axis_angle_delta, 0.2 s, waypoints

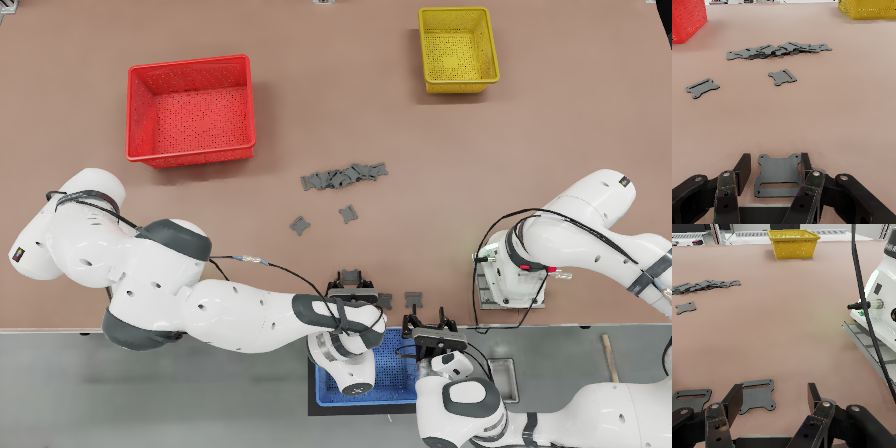R -159 -272 53, 82 -11 -57, -13 -99 1, 67. L -58 -62 14, 81 1 -59, 1 -100 -1, 53. Camera -249 -21 1128, 30 0 -95, -1 -100 0

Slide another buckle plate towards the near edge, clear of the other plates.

right position: 0.0 0.0 0.0; gripper: 6.6
left position: 0.2 -0.1 0.5; rotation: 0.02 -1.00 -0.01 1.0; gripper: 6.4
